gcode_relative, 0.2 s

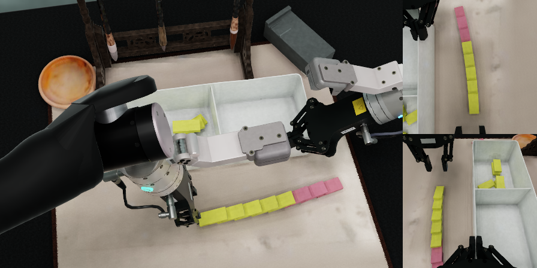R 490 -141 69, 0 76 -64, 100 0 0, 2. L 408 17 73, 2 -25 -97, -100 -4 -1, 28. Camera 161 35 804, 44 -6 -90, -13 -99 0

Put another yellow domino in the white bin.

T1 G91 G1 X0.0 Y0.0 Z0.0 A0.0 B0.0 C0.0 S0.0
T2 G91 G1 X-3.2 Y-0.8 Z-5.4 A-0.3 B0.4 C0.0 S28.0
